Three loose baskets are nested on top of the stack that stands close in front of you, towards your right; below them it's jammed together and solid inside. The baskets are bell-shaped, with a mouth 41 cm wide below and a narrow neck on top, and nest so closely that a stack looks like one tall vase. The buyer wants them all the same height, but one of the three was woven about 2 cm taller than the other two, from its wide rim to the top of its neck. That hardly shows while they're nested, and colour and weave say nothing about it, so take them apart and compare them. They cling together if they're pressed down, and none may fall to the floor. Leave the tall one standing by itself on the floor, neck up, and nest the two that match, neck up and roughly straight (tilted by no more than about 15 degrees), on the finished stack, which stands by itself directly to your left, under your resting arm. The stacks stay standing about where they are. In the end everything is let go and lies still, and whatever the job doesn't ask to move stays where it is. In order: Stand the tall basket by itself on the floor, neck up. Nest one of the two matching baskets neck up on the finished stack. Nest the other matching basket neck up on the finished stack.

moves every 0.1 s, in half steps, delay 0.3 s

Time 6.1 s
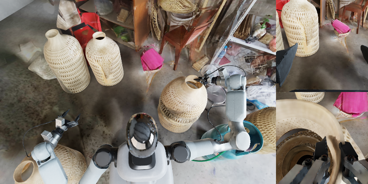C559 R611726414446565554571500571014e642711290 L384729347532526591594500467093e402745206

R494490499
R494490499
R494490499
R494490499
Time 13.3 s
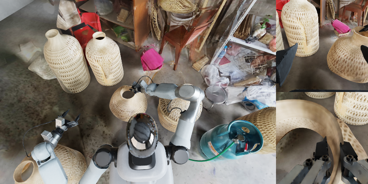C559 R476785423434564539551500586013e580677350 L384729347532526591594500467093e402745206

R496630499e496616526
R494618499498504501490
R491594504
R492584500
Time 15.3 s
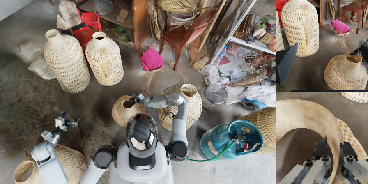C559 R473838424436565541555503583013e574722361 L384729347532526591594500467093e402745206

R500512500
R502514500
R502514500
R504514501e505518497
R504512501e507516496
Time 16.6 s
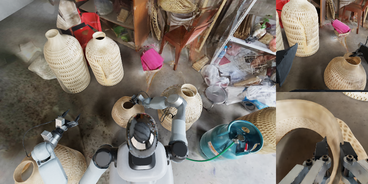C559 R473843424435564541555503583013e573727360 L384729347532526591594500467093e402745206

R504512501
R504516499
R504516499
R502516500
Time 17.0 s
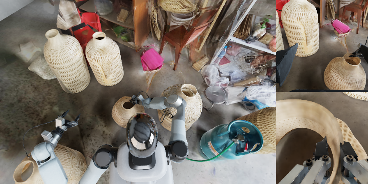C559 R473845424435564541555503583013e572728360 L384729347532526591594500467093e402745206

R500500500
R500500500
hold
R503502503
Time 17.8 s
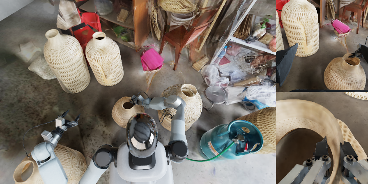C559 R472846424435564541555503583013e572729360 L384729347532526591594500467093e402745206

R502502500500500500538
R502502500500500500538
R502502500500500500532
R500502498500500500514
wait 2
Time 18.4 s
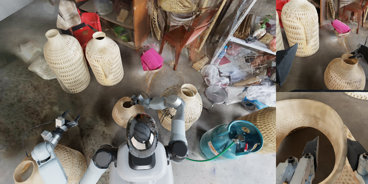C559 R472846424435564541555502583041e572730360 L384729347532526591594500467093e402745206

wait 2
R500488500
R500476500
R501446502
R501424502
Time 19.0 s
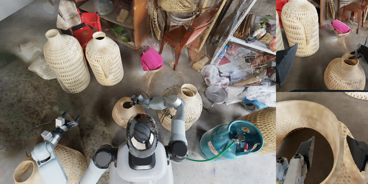C559 R472846424435564541555503583049e572729360 L384729347532526591594500467093e402745206

R498390501
R498372500e552426488
R496356501502500500500e558424483
R494352499
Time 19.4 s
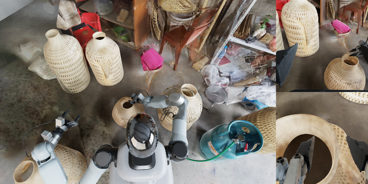C559 R473835424436565541555502583049e576721360 L384729347532526591594500467093e402745206

R493350496
R496350499502500500500
R498352500
R497352497504500501500e539442466
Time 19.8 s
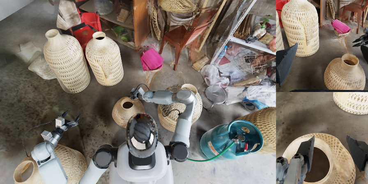C559 R473807424436565541556502583049e585705357 L384729347532526591594500467093e402745206

R507352498e544450463
R513354497502502500500
R528354497
R539358493502502500500
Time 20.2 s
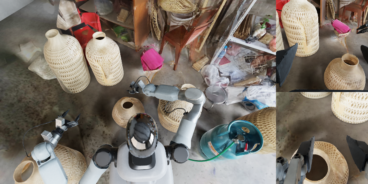C559 R473779424437565542556501583049e592690351 L384729347532526591594500467093e402745206

R562370492502504500500
R573376489504504501500
R594396486502506500500
R607410483502506500500
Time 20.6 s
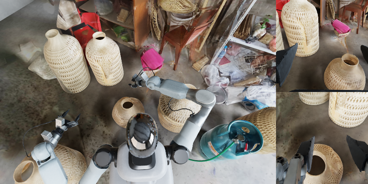C559 R480751423438565544558501581049e601679341 L384729347532526591594500467093e402745206

R622432481502506500500e569482406
R630450481502508500500e566490401
R639470481500508498500
R639482479500508500500
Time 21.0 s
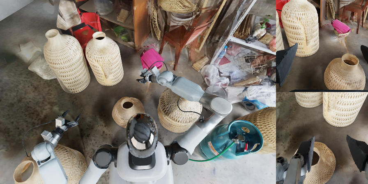C559 R500731420439564547561500579049e615675325 L384729347532526591594500467093e402745206

R639494479500508502500
R639500479500508502500e553544412
R639504479500508502500e544544414
R641502479500508500500
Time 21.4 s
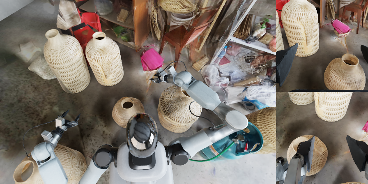C559 R528725416442564550565499576049e628678307 L384729347532526591594500467093e402745206

R643504482500510502500
R640502483501510502500
R643502482501508502500
R643500482501508502500
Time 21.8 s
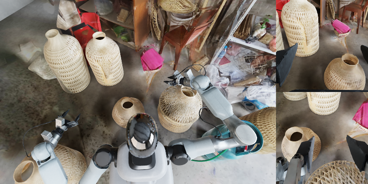C559 R556727412444564553568500573049e637688290 L384729347532526591594500467093e402745206

R640500485500510502500e511544455
R636500484500510502500e507542465
R621498486501508502500
R606498489501508502500
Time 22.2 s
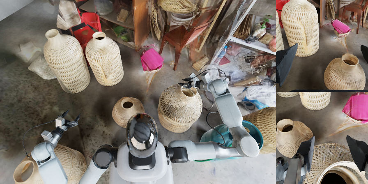C559 R585728407447564555572499570049e641698278 L384729347532526591594500467093e402745206

R585502490502506500500e488444472
R572502493e487436478
R553506494498506500500
R532506496
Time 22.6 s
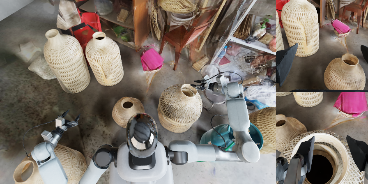C559 R607728405448563558575500567049e642701272 L384729347532526591594500467093e402745206

R513500497e495478497
R504498499e494480499
R504502499
hold
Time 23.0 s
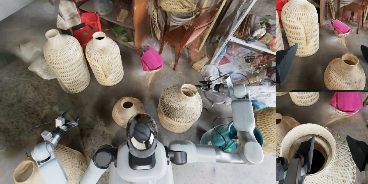C559 R615729404449562559576500565049e640693270 L384729347532526591594500467093e402745206

hold
hold
R499504504
R499510506
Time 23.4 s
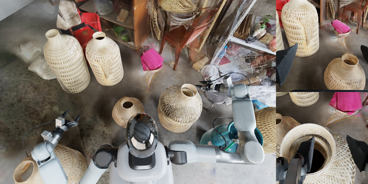C559 R616729403450563560576500565049e640691269 L384729347532526591594500467093e402745206

R492520515499500498500e497486514
R488528522e495482521
R483544527
R482554531498498500500
R482564524e503508532
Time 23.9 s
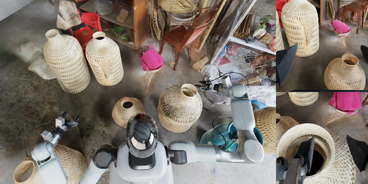C559 R615731406450563560577500564049e640691271 L384729347532526591594500467093e402745206

R489566520499500498500e500502525
R496562509
R493554502
R498542501
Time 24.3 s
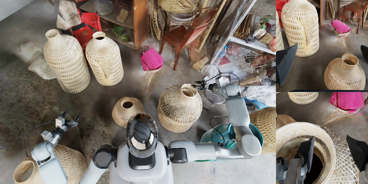C559 R612742411450564559576499565049e640692276 L384729347532526591594500467093e402745206

R498536500
R498524500
R499516498
R499508498500498500460
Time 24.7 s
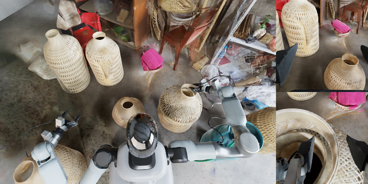C559 R611752412451565559576499565049e641694278 L384729347532526591594500467093e402745206

R500502500500500500460
R500500500500500500460
R500500500500500500478
R500500500500500500487
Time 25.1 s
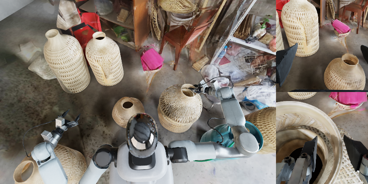C559 R611755412451565558576499565031e641695278 L384729347532526591594500467093e402745206

R500500500500500500487
R500500500500500500487
hold
hold
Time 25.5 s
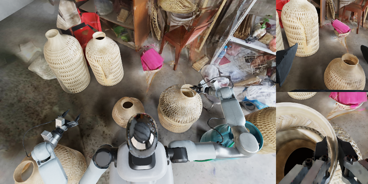C559 R611755412451565558576500565013e641695278 L384729347532526591594500467093e402744205

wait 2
R500494500
R500486500
R500466500 Le500456482
R501448502 Le502442476
R501422504 L499506498
R501410504503502503490
R501390504 L509494506500504500460e493448488
R500378502e476430498 L516494512500506500460e486434490
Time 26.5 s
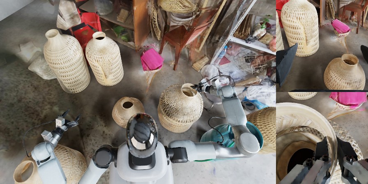C559 R611749412451565558576500565013e640692278 L384729347532526591594500467093e402738203

R501360504504502501490e469416501 L531492524498514501466
R503358505 L546486532498522501485
R495358505 L567476545498530501500
R488356505504502501490 L575472556496534501500e419436562
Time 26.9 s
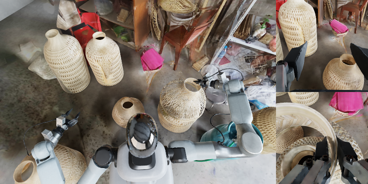C559 R611727412450564559577501564013e637682278 L387728349536526590593500463060e400732204

R451374506504496501490 L586470562496538501500e412430581
R418394507502492500490e447424516 L586474562496540501500
R381438506500486500490e449432516 L589472563498540501500
R371472507500484498490 L589470567498538501500
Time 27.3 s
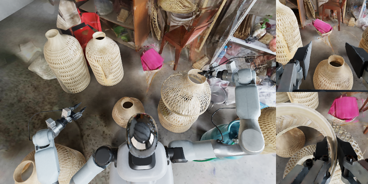C559 R609700412450563560577500564013e630668279 L402723359554529579582500443052e386725215

R360500507498482500490 L589466563497536503500
R354502505498482500490 L590462561497534503500
R354500505498480500490e451454531 L593454556495530505500
R355502503498480500490e444452536 L594452552495526505500
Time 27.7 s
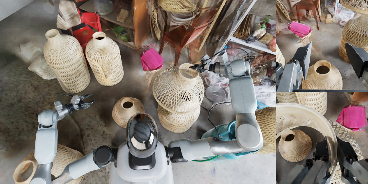C559 R586689414445562555571500570013e621657283 L421716371574533559562501422052e370719240

R360504507499482498490 L596440544497522505500
R359504504498482500490 L595440540496516507500
R354504505498482500490 L595432532496512509500
R356506506500482500490 L596430530495506513500e529342550
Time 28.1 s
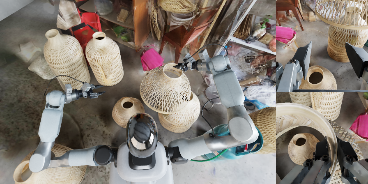C559 R557689415438563547562501579013e613650289 L441707382582540541545500411052e363714268

R356508506500480500490 L602422527492500517500e547304534
R359512504498480500490e430478557 L605412526491496518500e571284520
R362510507498482500490e428480557 L593416525493494519500e589300507
R366510508500484500490 L580430526496494516500
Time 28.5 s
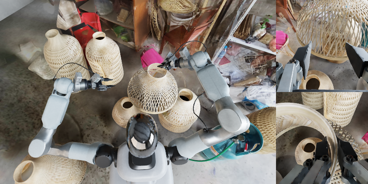C559 R529690416433564539551501586013e603645299 L459694387583545533537500407052e366698284

R381508508500486500490 L568448527494496509500
R393508507500486500490 L563452522494498509500e595396507
R418504507501490502490 L548466522494496507500e583418504
R433502504501492502490 L540470520497498503500
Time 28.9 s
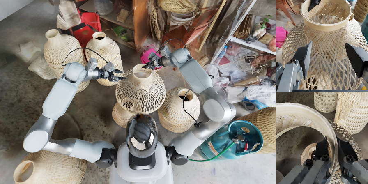C559 R502693417430564530541502591013e590642310 L479677389575557533540501408052e382661286

R456498504 L527484517
R468496503500496500490 L519494515e543468500
R485494502 L511504513e532478497
R492496500 L505508512
